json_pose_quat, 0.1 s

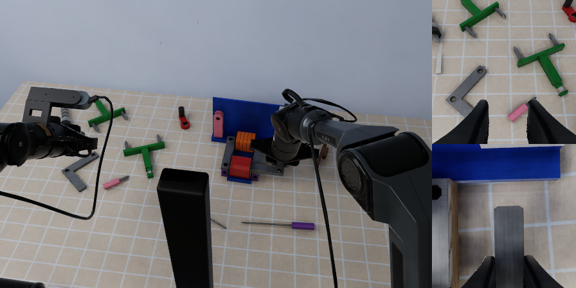R 429 -109 44, 34 1 -94, -4 -100 -2, 20. L 288 293 210, 72 1 -69, 1 -100 0, 25. Camera -191 -49 766, 67 10 -74, 15 -99 0
{"right": {"position": [0.429, -0.109, 0.044], "rotation": [0.008, -0.984, 0.021, -0.174], "gripper": 0.020}, "left": {"position": [0.288, 0.293, 0.210], "rotation": [0.003, -0.920, -0.004, -0.391], "gripper": 0.025}}

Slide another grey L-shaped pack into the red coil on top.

{"right": {"position": [0.431, -0.105, 0.046], "rotation": [0.012, -0.984, 0.022, -0.178], "gripper": 0.007}, "left": {"gripper": 0.026}}
